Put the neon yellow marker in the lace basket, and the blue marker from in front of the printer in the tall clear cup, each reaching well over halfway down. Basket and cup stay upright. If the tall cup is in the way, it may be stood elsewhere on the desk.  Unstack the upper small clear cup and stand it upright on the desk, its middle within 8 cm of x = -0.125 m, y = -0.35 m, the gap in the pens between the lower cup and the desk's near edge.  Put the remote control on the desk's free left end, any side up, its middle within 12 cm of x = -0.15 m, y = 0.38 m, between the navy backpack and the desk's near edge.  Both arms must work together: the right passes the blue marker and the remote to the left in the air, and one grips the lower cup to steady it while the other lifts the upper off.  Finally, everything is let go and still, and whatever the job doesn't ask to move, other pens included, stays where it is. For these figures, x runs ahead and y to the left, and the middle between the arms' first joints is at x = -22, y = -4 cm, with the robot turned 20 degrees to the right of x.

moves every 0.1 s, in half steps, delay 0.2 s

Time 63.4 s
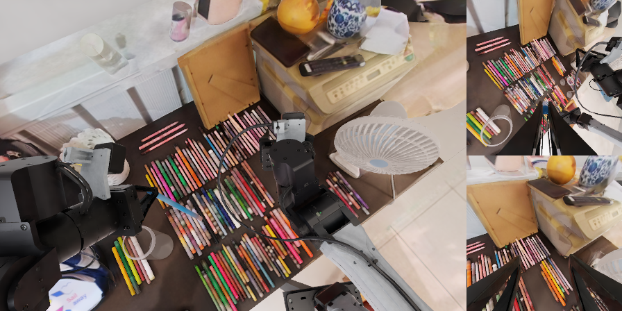C568 R533632326510541591599490494066 L464610277539573556591459490009

R547496563500542500506 L448488465511486534500
R547494563500540500500 L450490470509488534500
R546498565502538501500 L449498467509488536500
R548500565502538499500 L446504469506486537500
R550498568502538499500 L448510469506488537500
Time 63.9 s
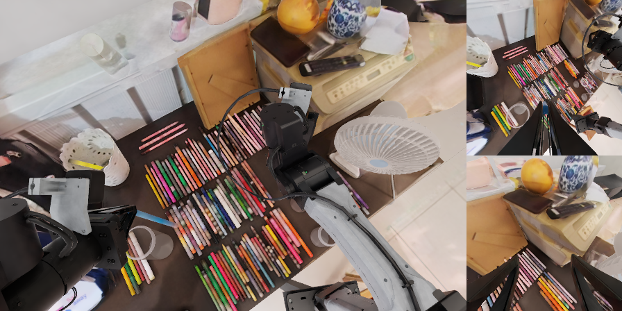C568 R538629339526539588597494475071 L457606270523573564597475493009

R551500570504538499500 L454524477502490532500
R550504566504536499500 L461534489496492528500
R548506559505534497500 L469536500496494524500
R543508547503528497500 L475530508497494520500
R537512537501524496500 L480522513500496516500
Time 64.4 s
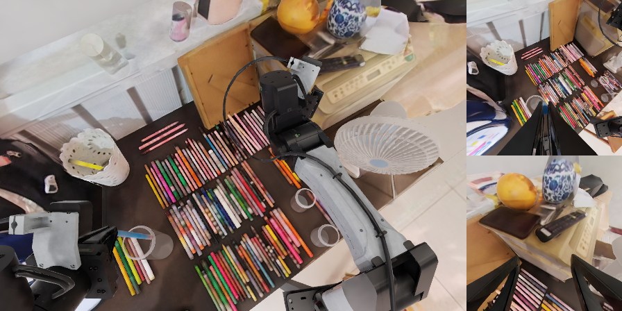C568 R545627354542534584589500455071 L451609262508574567600491498009

R533512530499520496500 L484512514503496513500
R530512527499518496500 L487508517504498509500
R525516522497516495500 L489506518504498509500
R524518519497514495500 L491506518502498507500
R520518516495512495500 L491506518502498507500
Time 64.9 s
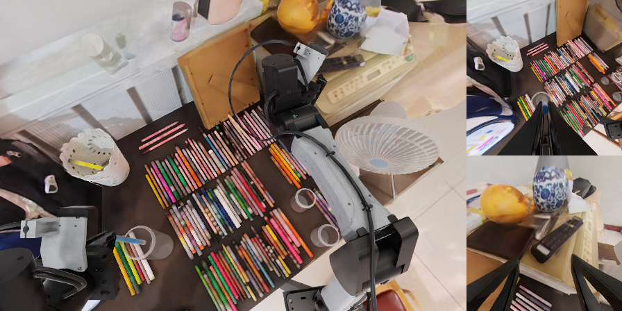C568 R549626361550531581585503447071 L449612261503575566600496499009

R520518516495512495500 L491504518502498507500
R520518516497512495500 L491502516
R520518516495512495500 L493500517
R518520511495510495500 L493500517
R514516508495508495500 L493502517
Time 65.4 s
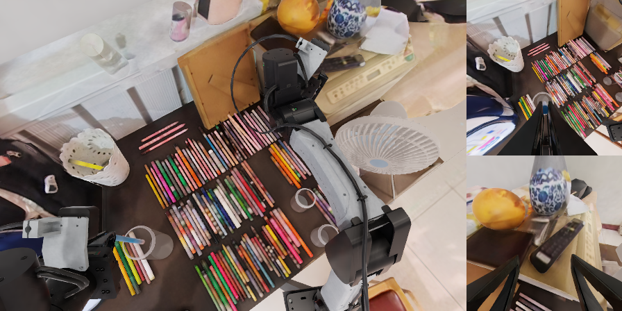C568 R551627364553530580583504444071 L449613261502575566600498500009

R512518501493508494500 L493502517
R512516501493508494500 L493502517
R512516501493506494500 L494502515
R510518503493506494500 L493502517
R510520503493506494500 L494502515
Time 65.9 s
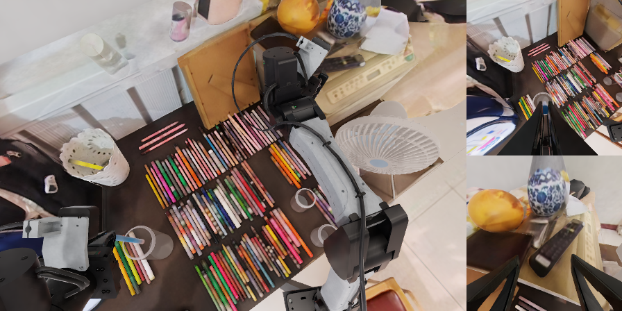C568 R551626365554529579582505443071 L449613261502575567600498500009

R510520503493506494500 L493502517
R510520503493506494500 L494502515
R510520503493506494500 L493502517
R510520503493506494500 L493502517
R508516502493504496500 L493502517
R508510500495502496500 L493502517
R507502498 L493502517
R505500497 L494502513
